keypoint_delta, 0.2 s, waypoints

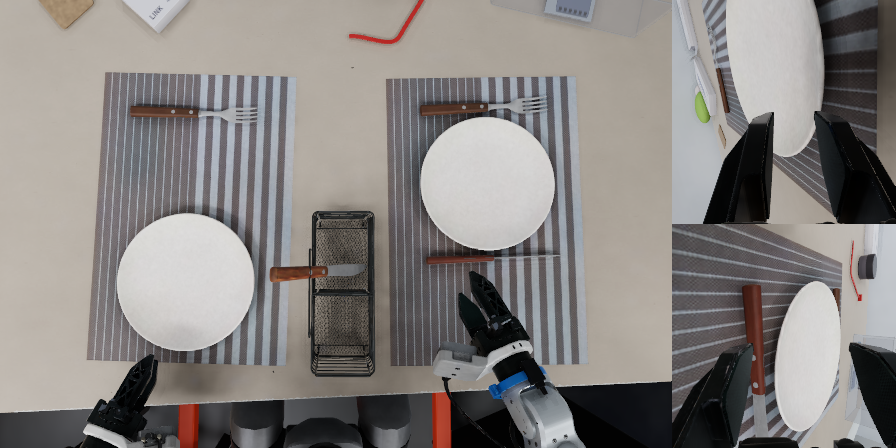R 185 632 -46, -32 52 79, 2 -83 55, 56. L -254 658 -152, 31 51 80, -12 86 -50, 23. Camera 713, 1 100 7, 100 -1 0

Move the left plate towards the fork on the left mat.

R500500498500505497500498503 L497504492494498502495506498
